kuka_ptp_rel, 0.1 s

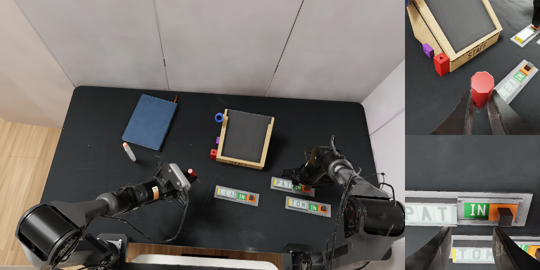R joints -1 99 -47 -2 47 8, 253 -313 53, -9 0 -100, -13 -99 1, 37. L joints -33 87 -18 37 -39 -27, 236 60 143, 47 -74 -49, -78 -60 16, 14. Camera -15 18 1012, 41 2 -91, 5 -100 1

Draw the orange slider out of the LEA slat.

R: PTP_REL {A1 5.52, A2 -0.33, A3 0.35, A4 0.53, A5 -0.13, A6 5.18}
R: GRIP(37.9)
L: GRIP(0.0)
